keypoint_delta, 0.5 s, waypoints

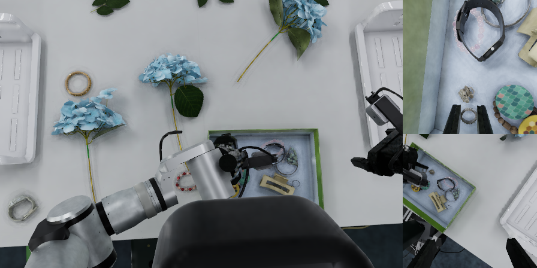R 346 790 116, -25 95 21, 78 7 62, 87. L 79 1018 128, 28 93 24, 16 20 -97, 19. Camera 1055, 0 98 18, 100 0 0

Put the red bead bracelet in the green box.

R500500500496500498503500503 L500497500502504486497498515
